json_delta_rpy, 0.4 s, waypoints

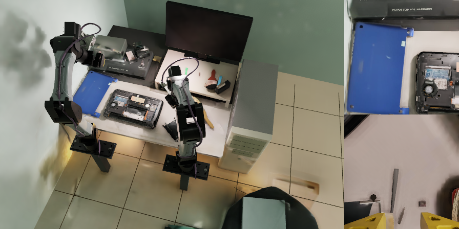R 275 -123 102, 22 5 -97, 75 -65 13, 25. L 275 276 306, 47 -1 -88, 1 -100 1, 94. Camera -473 -274 1284, 49 12 -86, 23 -97 0

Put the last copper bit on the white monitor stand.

{"right": {"position": {"x": -90.4, "y": -98.0, "z": -24.6}, "rotation": {"roll": -0.4, "pitch": 10.0, "yaw": 20.9}, "grip": 0.25}, "left": {"position": {"x": 0.0, "y": 0.0, "z": 0.1}}}
